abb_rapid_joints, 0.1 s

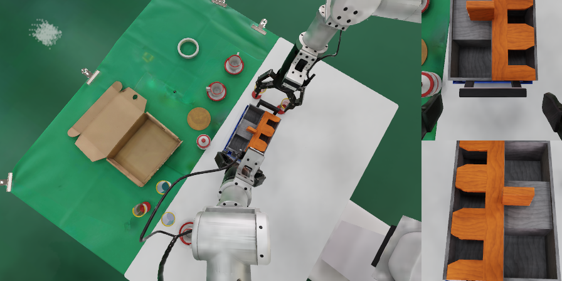R joints 68 52 -149 77 88 -79 10, 360 -227 184, -3 34 -94, 99 10 0, 102. L joints -65 -32 156 -96 -68 70 -59, 339 -8 182, 4 -42 -90, -100 -10 0, 104. Camera 402 84 886, 8 -13 -99, -83 -55 0
T_ROB_R: MoveAbsJ [68.2,52.2,-149.0,77.3,87.8,-78.7,9.9], vmax, fine, tool0;
T_ROB_R: g_MoveTo 101.7;
T_ROB_L: MoveAbsJ [-65.3,-32.4,155.7,-96.0,-67.7,70.2,-59.1], vmax, fine, tool0;
T_ROB_L: g_MoveTo 104.5;

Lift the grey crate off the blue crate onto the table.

T_ROB_R: MoveAbsJ [67.4,51.6,-149.3,76.7,87.4,-77.7,9.8], vmax, fine, tool0;
T_ROB_R: g_MoveTo 101.2;
T_ROB_L: MoveAbsJ [-64.6,-31.5,156.3,-94.9,-66.9,69.3,-58.8], vmax, fine, tool0;
T_ROB_L: g_MoveTo 102.8;
